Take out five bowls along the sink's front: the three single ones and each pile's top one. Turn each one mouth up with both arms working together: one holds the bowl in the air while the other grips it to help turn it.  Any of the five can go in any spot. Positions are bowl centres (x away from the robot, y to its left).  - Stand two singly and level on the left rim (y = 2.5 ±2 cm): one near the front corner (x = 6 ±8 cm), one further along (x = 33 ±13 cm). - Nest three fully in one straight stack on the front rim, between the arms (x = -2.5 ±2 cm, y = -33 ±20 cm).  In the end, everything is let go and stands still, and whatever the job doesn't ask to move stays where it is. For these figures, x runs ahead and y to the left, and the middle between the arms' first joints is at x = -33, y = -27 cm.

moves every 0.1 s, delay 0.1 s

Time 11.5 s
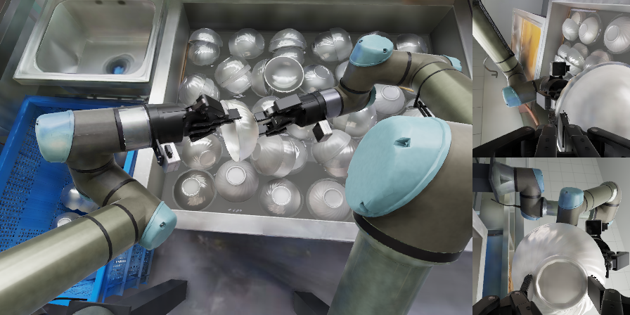C571 R502640317408481465518402507067 L496622314584544531459590485007

R515502503500500500517 L471494491497500509494
R507514496503502485505 L454502487494500517494
R495521488506503476500 L451509487491499526494
R485524484508504465500 L454515489488499535494
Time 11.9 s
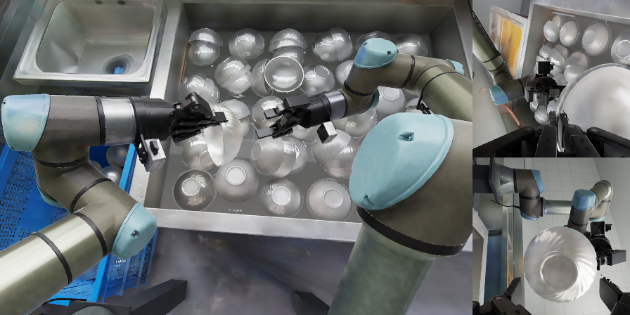C571 R504644315406492467507400505087 L484622310572565526440576477006

R487521487508503464500 L459519491488500536494
R490512492505503474500 L477513495492501523494
R490513492506503473500 L476517495492500522494
R489518492507504468500 L472524494490500527495
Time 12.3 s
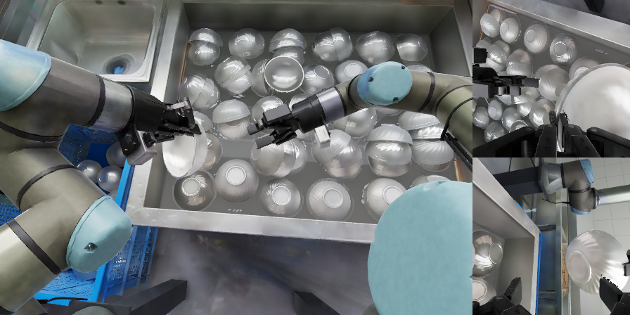C571 R500650312408526470473404497087 L473627307547587517419550469006

R486523489509504459500 L461534491487500536495
R487523490509505459500 L461537491487500536495
R489524491509504460500 L459542490488500534495
R490524492510505459500 L458544491488500534495
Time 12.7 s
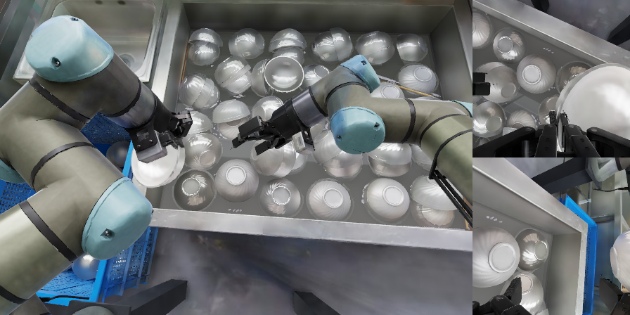C571 R496659308430569480432428490087 L460638304508600502407508465006

R492525494509504460500 L451549488491500527494
R493525494509504460500 L446550487493500521494
R494534494509504461500 L450551487496500510495
R493541495509504462500 L459549490498500504495
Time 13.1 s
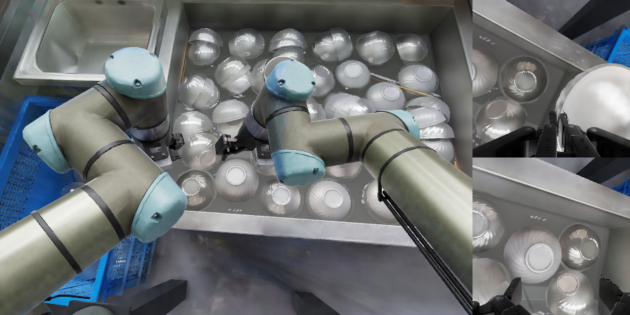C571 R493669305473596493405472488087 L443655300476597491410474466006

R494550496506503476500 L476538494
R495553498503501490500 L487527497
R499543499 L496513500
R499529500 L497507499
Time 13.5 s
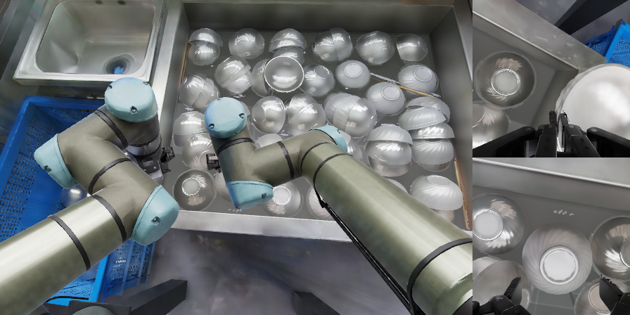C571 R491686304500600500401500490087 L435668298475596490410473466006

R500511500 L498502499
R500505500 L498501500
L499501500
hold
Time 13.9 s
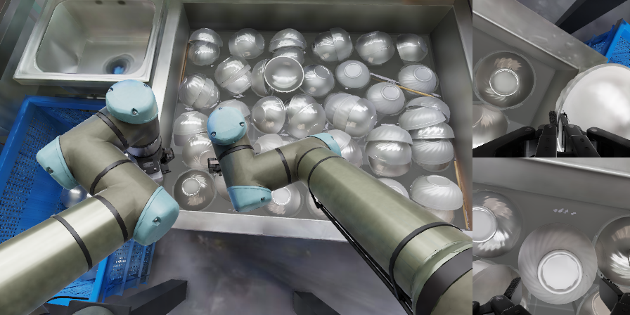C571 R491692303500600500401500490087 L434668297475596490410473466006

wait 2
R499505500 L499504499
R498511500 L499507499
R498519499 L499512498500500501495
R498523499 L499514498
R499521499 L499514499
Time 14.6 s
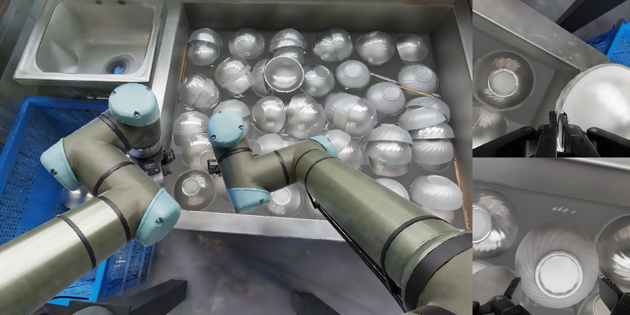C571 R490696303500600500401500490087 L434671297474596490410472466006

R500516499 L499512500
R501508499 L499508500
R500505500 L499505499
R500501500499501500460 L499502500500500501529
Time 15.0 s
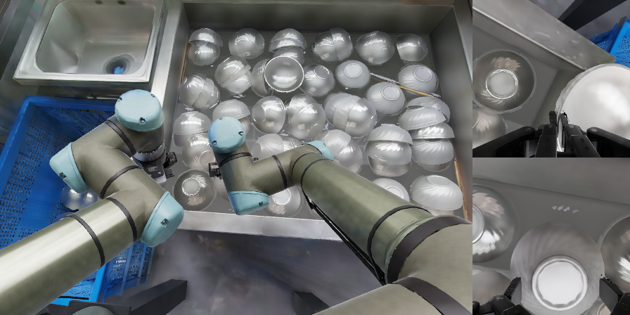C571 R490701303500600500401500490087 L434675297474596490410472466006

R500499500499501500460 L499501500500500501529
R500497500500500500460 L500500500500500501529
R500496501501500500460 L500500500500500500518
R500497502501500500460 L500500500500500500505
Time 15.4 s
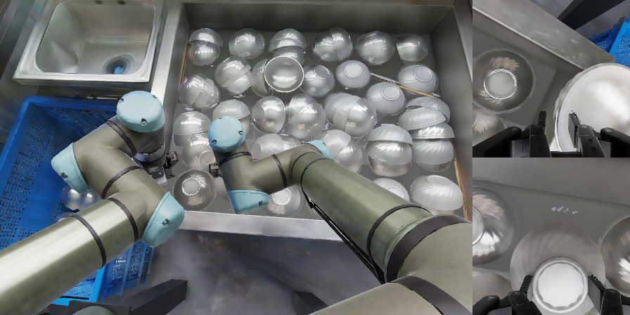C571 R490701303500600500400500490064 L434675297473596490411471466035

R500498501500500500460
R500499501500500500460
hold
hold
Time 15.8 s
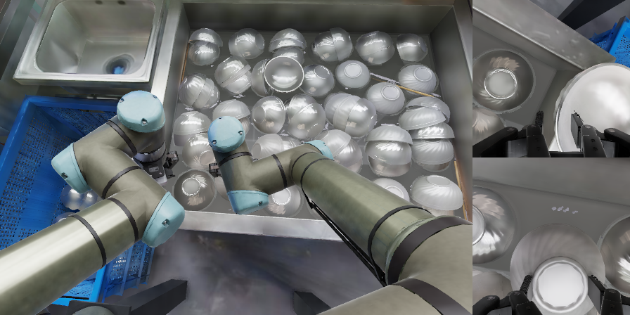C571 R490701303500600500400500490064 L434675297473596490410471466035

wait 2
R500493501 L502493501
R501487501 L505486501
R501472500 L515467504502500496540
R501461500 L524454505503500493540
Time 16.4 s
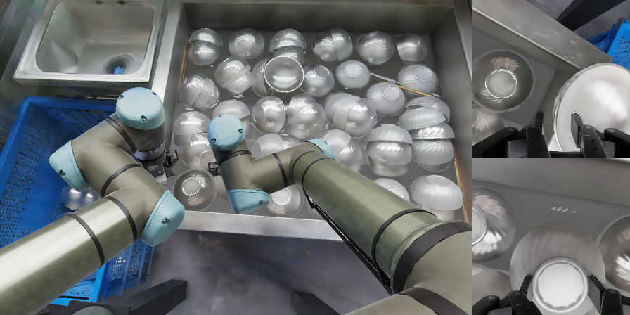C571 R490698303500600500400500490064 L434672297473596490410471466035

R503446502498499507490 L529450507507500481540
R506440503497498515490 L529457507510500472540
R510446505494496526490 L526465506513500465529
R512458504493495532490 L525469505513500465516
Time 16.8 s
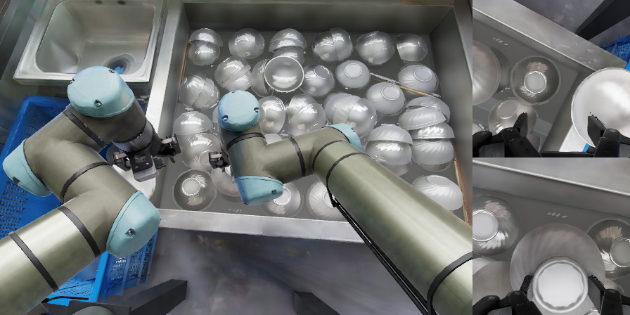C571 R491679304488599497401488489064 L444656300498600500407498464078

R513469505492495536490 L525472505513500465500
R512470505492495537490 L525472505513501464500
R512472506492495537490 L526472505513501464500
R512473508492495537490 L526472505513500464500
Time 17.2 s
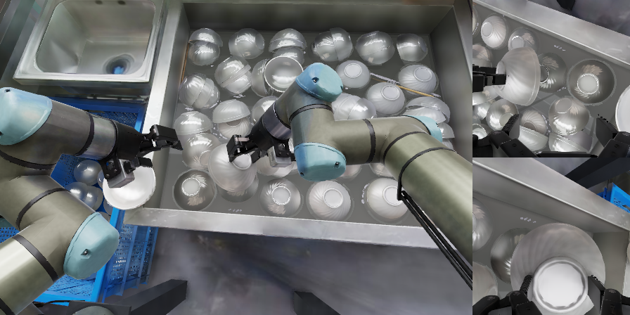C571 R495666305447583485418445487064 L454646302542589516416545469088

R511476509492495537490 L527474505512500465500
R509476510492495537490 L527475505512500465500
R508478512493495536490 L529476505512500465500
R508478513493495536490 L530477505512500465500
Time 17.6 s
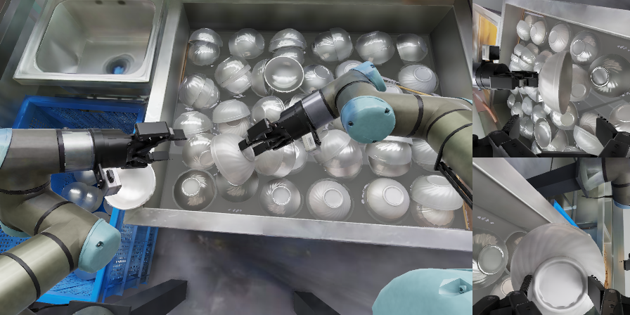C571 R499657308417548473453412490064 L464636304576558529446582480088

R508477516494496532490 L533479507510500470500
R507474518494496527490 L536480508509500475500
R505478516496498516490 L531487508505500485500
R504483513498499508490 L523495506502500493500
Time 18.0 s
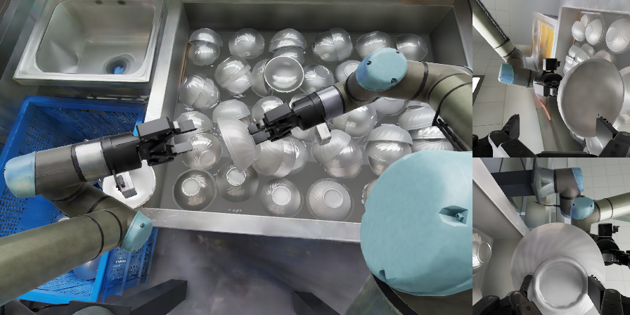C571 R501648314407511465489401497064 L476628307591523535478597492088

R502492506 L511499504
R502497504 L506499502
hold
hold
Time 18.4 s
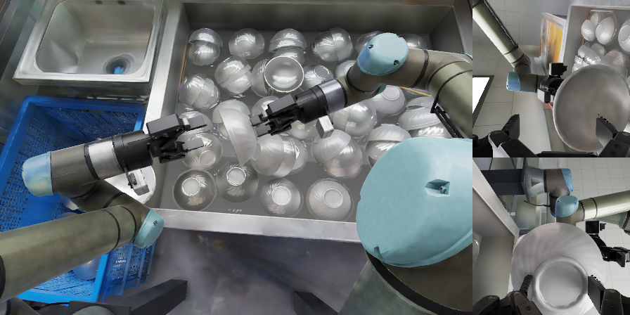C571 R502645317407507465494400498064 L480627308592519535482598493088

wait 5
L507502503500500500460
L514503506500500500460
L524505509500500500460
L528506511500500500462
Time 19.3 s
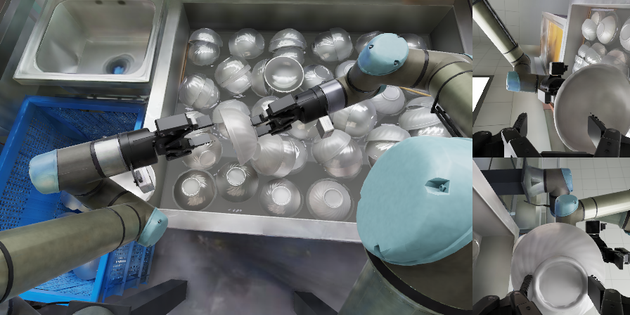C571 R502645317407507465494400498064 L484628310592519535482598493057

L525506509500500500477
L517504507500500500487
L508502502500500500462
L504501501500500500466
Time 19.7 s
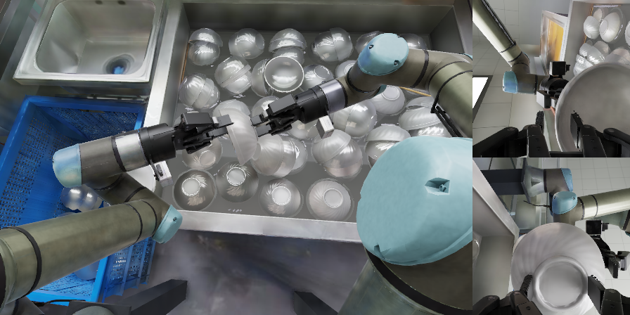C571 R502645317407507465494400498064 L491629313592519535482598493034

L501501500500500500466
L500500500500500500481
L500499500501500500494
L500499500500500500494
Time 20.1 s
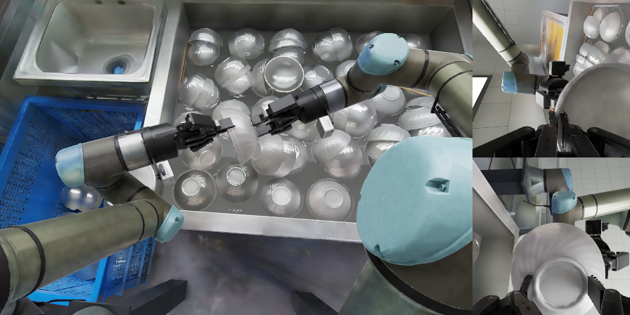C571 R502645317407507465494400498064 L492630313592519535482598493007

R499499499499500502490 L500498500500500501494
R499498499499500503490 L501496500499500503494
R500495499497500507490 L504492501498501507494
R500494500496500510490 L506489502497500510494
R501492500495500514490 L509487503495500514494
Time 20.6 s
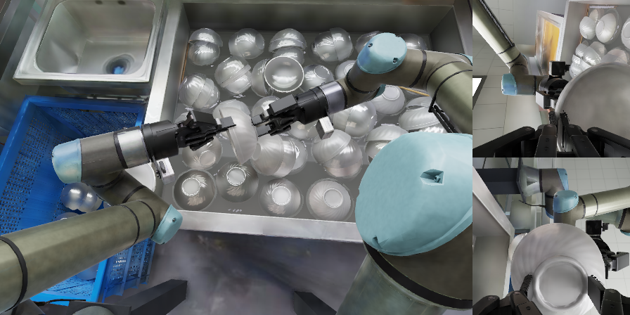C571 R502643317406499465501400501064 L493628313590527534475596490007

R501491501495500516490 L510485504495500516494
R501491500495500515523 L510486504495500515494
R501492500495500514523 L509488503496500513494
R509496500497500506523 L489491501496500510494
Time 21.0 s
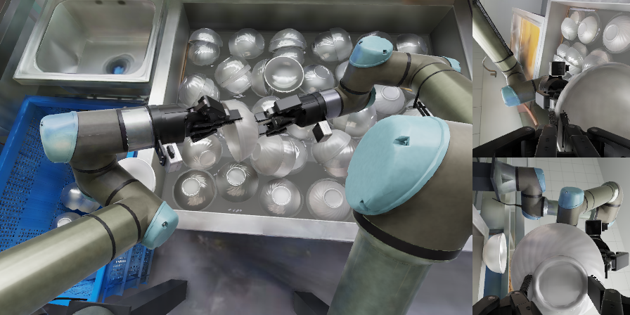C571 R502641317408481466518402507067 L496624314584544532459590484006

R517500502499500501517 L470492500497500509494
R529509490503501486505 L453499509494500517494
R535515479506502476500 L453506517491500526494
R531519470508504464500 L457511525488500534494
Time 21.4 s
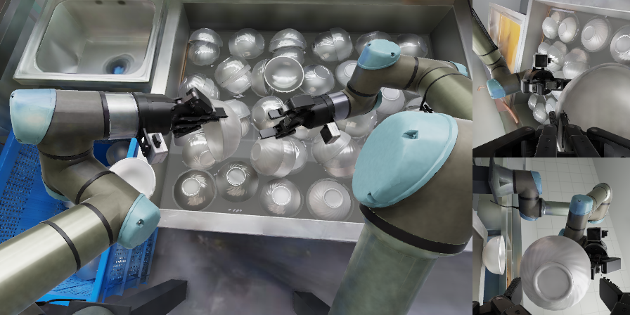C571 R511643314406491466508400505087 L483624317571565527439576476006

R524521472509505460500 L462516526488500535494
R517523472509505457500 L466522527488501536494
R516526472509505457500 L466527528488501535494
R513529474509505458500 L466533528487500535494
